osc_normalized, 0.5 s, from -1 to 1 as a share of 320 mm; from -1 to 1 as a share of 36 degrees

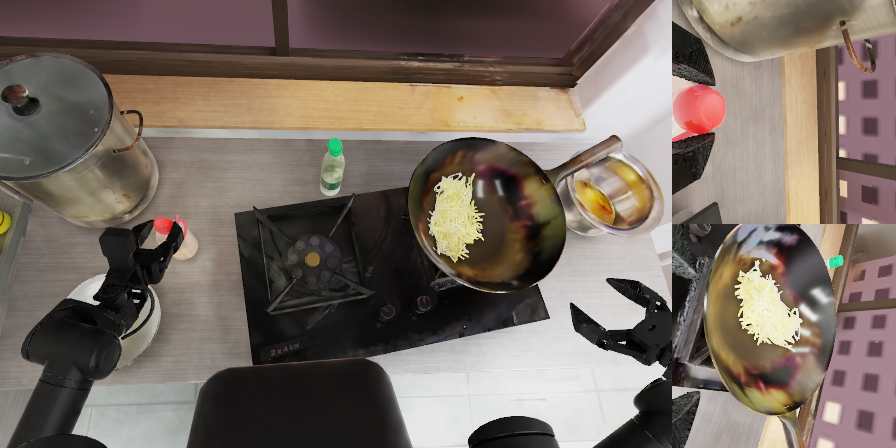R 271 -552 345, 74 38 -56, 47 -88 1, 95. L 458 312 189, 84 -6 -54, -7 -100 0, 46. Camera 142 -9 1076, 33 -8 -94, -3 -100 8

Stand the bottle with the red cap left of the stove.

[0.000, 0.000, 0.000, 0.000, 0.000, 0.000, -1.00, 0.001, 0.000, -0.022, 0.006, -0.006, 0.002, -0.70]
